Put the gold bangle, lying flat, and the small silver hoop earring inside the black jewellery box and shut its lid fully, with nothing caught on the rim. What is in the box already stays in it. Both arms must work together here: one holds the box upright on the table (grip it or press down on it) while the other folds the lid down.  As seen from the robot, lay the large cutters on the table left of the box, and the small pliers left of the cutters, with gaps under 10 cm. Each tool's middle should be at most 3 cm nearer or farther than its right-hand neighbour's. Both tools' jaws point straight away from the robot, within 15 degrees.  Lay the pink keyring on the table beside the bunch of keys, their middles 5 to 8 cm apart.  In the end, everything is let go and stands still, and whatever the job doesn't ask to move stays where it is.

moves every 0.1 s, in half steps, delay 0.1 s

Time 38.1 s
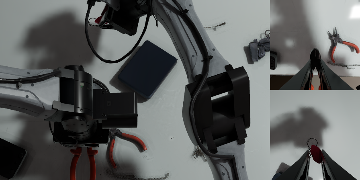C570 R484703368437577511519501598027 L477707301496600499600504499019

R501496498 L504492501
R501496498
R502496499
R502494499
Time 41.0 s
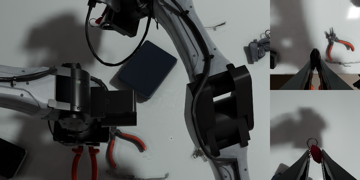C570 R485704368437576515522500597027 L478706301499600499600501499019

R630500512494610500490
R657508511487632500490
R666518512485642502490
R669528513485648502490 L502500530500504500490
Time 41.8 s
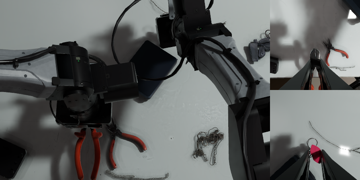C570 R530707369497579561600501504027 L479705316500600499600500500019

R686508514506656495490 L507512665501538502490
R683506523510656495490 L507512667501542502490
R680518520511654493490 L507512667499542502490
R649538519513630491490 L508524640499538502490
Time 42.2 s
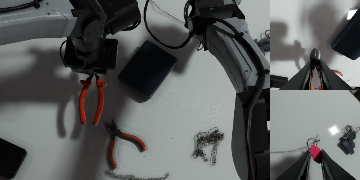C570 R557706368540582540575496434026 L481706345500600499599500489019

R618548525518606489490 L507540609499534502490
R570558523515568490490 L507558561499526504490
R539564522513540491490 L509566532499518504490
R521558515507520492490 L506560514499510504490
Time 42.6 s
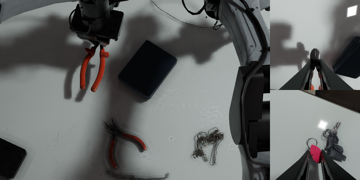C570 R571712371555580524541500409026 L483713359500600498597500477019

R514552515503510490490 L502552509499506504490
R513542512500506492490 L495542503
R512540510498506491490 L490536497
R512534510498504491490 L487530494496500505490
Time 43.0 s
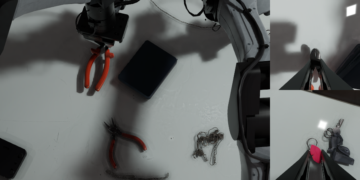C570 R571715372556579524538501408026 L485717361501600499597499474019

R512530508498504491490 L485526494496500505490
R512528508498504491490 L484526491496500507490
R510528507498504491490 L484526491496500507490
R510528507498504491490 L484526491496500507490
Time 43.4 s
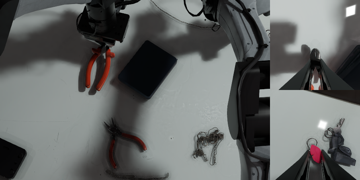C570 R571716372556579524538501407026 L486718361501600499597499474019

R510528507498504491490 L485522494496500505490
R510526503498502493490 L490512497
R506514502 L496504501
R504502501 L498502501
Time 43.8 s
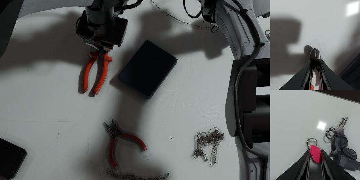C570 R573719373558578523537500407026 L484720360499600498597500474019

L498502501
L498502501
L498502501
L498502501
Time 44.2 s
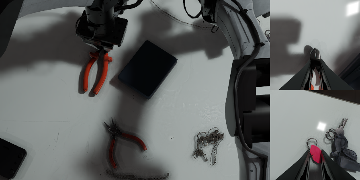C570 R573719373559577523536500407026 L484720360499600498597500474019

L496502501
L496502501
L496502501
L496502501
R498502499498500499514 L496502501499500502520
R498502499498500499511 L496502501499500502520
R500502500500500500507 L498502501499500502516
hold
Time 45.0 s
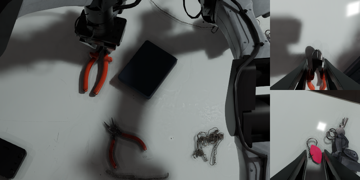C570 R573720373559577523536499407037 L483720361499600498597501475037

L503500497
L505500497
R500486500 L513478506503500497500
R500476500 L523458515506500493500
R500454500 L524432518507500492500
R501430502 L520412516507500492500
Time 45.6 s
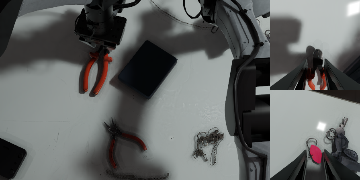C570 R573719373559577522536499407037 L484719361498600497597501475038

R498410491 L512422474504500495500
R496396480508500500500 L508432438504498495500
R494386458508500500500 L516448392506496493500
R491386439510500501500 L517468359504494495500
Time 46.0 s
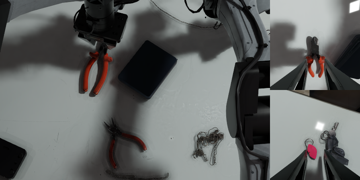C570 R573712370560578520536496407037 L484711355497600497596502473038

R489410445508500500500 L519482347503488497500
R488436457 L520484349504484495500
R490462472 L519484351504480493500
R492474477 L519484351504478493500
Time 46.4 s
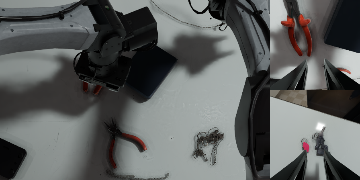C570 R573700363559577522536499407037 L486710326495600497595504469038

R492474483 L518486361502478492500
R491470487 L515488371502478492500
R493468489 L511486407500478492500
R493468489 L508484438500478492500
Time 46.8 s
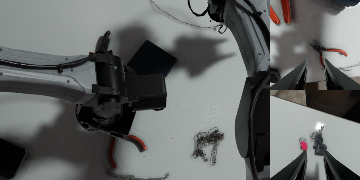C570 R573701362560578521536498407037 L488710306495600499596505471038

R493468489 L506484466500482492500
R493472494 L504484478500486494500
R495484494 L504484487500490494500
R499500496 L505484491500492494500
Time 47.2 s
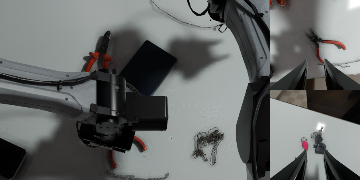C570 R572696362559577524536501407037 L489710301495600499597505477038

R501506496 L504484493500494494500
R501504498 L504484493500496494500
L504484493500498494500
L504486493500498494500
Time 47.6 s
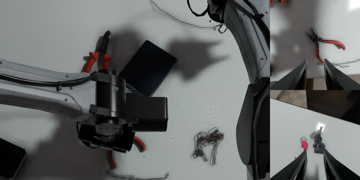C570 R572697361559577523536500407037 L489710300496600499598504479038

L503490497
L501496498
hold
hold
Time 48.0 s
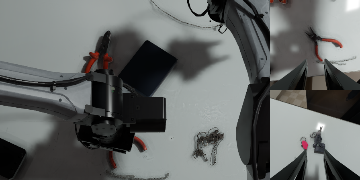C570 R572697361559577523536500407037 L489708300498600500598502480038

hold
L501518498
L502538499
L498550499499502502500
L492554500498504506500
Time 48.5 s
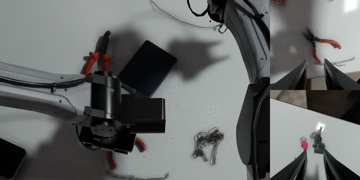C570 R572697361559577523536500407037 L491710300501600500598499480038

L490554499500504508500
L488550498499504510500
L490542499500504508500
L490536499500504508500
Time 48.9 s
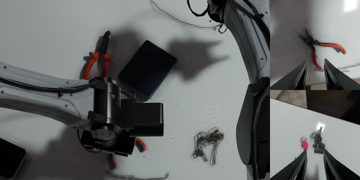C570 R572697361559577523536500407037 L491716300501600500598499480038

L490530499500504508500
L490528499500504508500
L492524500500504508500
L492522500500504508500
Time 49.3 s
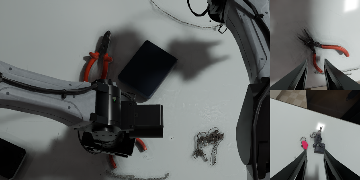C570 R572697361559577523536500407037 L491718300501600500598499480038

L492520500500504506500
L492518498498504506500
L492518500500504506500
L492516500500504506500
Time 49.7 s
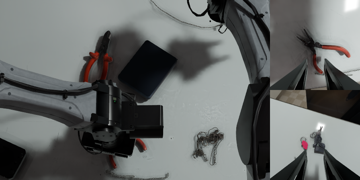C570 R572697361559577523536500407037 L490719300500600500598499480038

L494514498498502506500
L496510499
L498504499
hold
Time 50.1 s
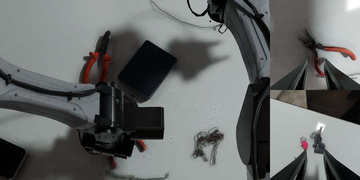C570 R572697361559577523536500407037 L489721300498600500598502479038

hold
hold
L500500500500500500462
L500500500500500500462
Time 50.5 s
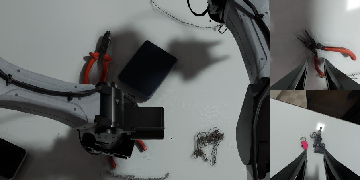C570 R572697361559577523536500407037 L489721300498600500598502478025

L500500500500500500488
L500500500500500500492
L500500500500500500492
L500500500500500500492
L513476500499500496492
L525450501500500492492
L527422500501500490492
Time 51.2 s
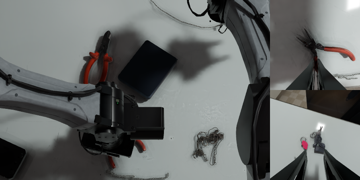C570 R572697361559577523536500407037 L489720300496600499598504478009

L533398501500500485492
L525412501500500485492
L518438501500500487492
L506462500500500494492
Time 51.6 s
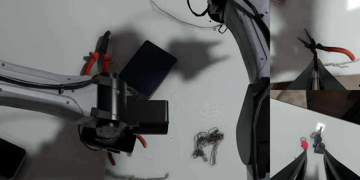C570 R572697361559577523536500407037 L490711300497600499598503478009

L502468501
L510470501500500492492
L514470502501500490492
L514470502501500490492
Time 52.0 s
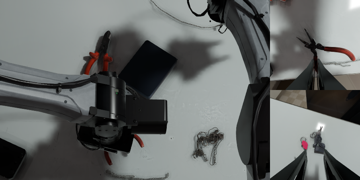C570 R572697361559577523536500407037 L488710300494600499597506478009

L515470500501500490492
L516470501501500490492
L516470501501500490492
L516474501501500490492
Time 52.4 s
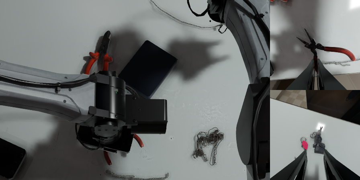C570 R572697361559577523536500407037 L489708300496600499597504478009

L510484501500500494492
L504494501
hold
hold
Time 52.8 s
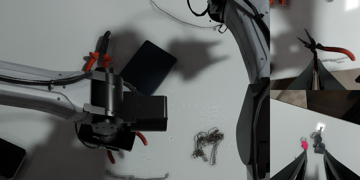C570 R572697361559577523536500407037 L490706300498600499597501478009

hold
L485502521500508500492
L469502541500518500492
L439506578500534500492
L411514603501548504492
L396518619501562504492
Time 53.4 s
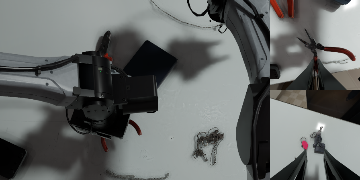C570 R572697361559577523536500407037 L485705308500600499596500471009

L395518621501574504492
L395518621501580504492
L396520619499586504492
L394520617498588506492
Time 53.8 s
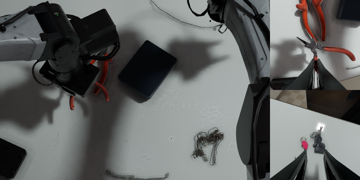C570 R572697361559577523536500407037 L469705331500600499586499448009

L397520615499590504492
L420536593499580504492
L443548579497570503492
L473560548496550505492
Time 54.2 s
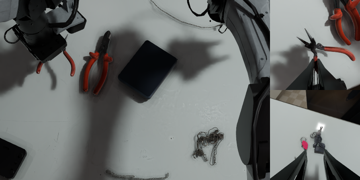C570 R572697361559577523536500407037 L453708350500600500564500423009

L491568529497532503492
L501564511497518503492
L493562496492508506492
L486554485489502507492
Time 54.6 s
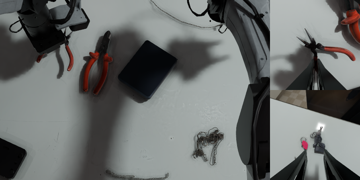C570 R572697361559577523536500407037 L454716357501600502550501413009

L486544485490500505492
L486534485492500506492
L486530485492500506492
L486528485492498506492
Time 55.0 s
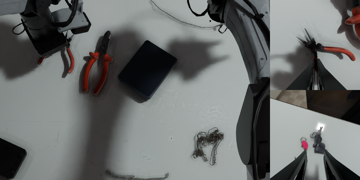C570 R572697361559577523536500407037 L454718357501600502549501413009

L486528485492498506492
L486526485492498506492
L486526485493498504492
L487520488494498505492
L492512493
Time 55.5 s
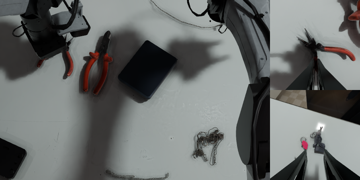C570 R572697361559577523536500407037 L452720356499600499550499413009

L497506497
L497506497
L497506495
L497506495
L497506495
L497506495498500501522
L497506495498500501522
L497504495498500501515
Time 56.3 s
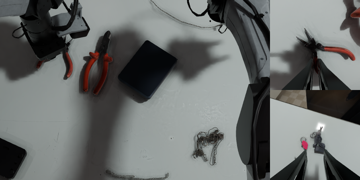C570 R572697361559577523536500407037 L453721355500600498550498413028

L496502501
L496502501
L496502501
L502484513504500499500
L510466524507500498500
L510442524507500498500
L511420526509500497500
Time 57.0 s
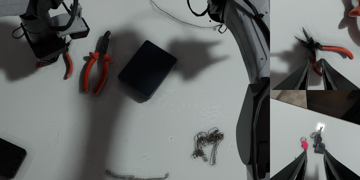C570 R572697361559577523536500407037 L452719355499600496550497413029

L505400512509500497500
L498384499507500496500
L499362502512500493500
L504352507515500492500
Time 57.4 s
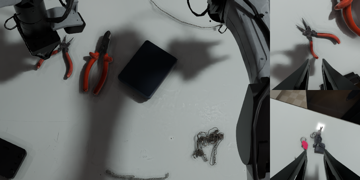C570 R572697361559577523536500407037 L450706351495599491550494413029

L506376514517500491500
L508406515517500491500
L505438512512500493500
L505452510511500493500
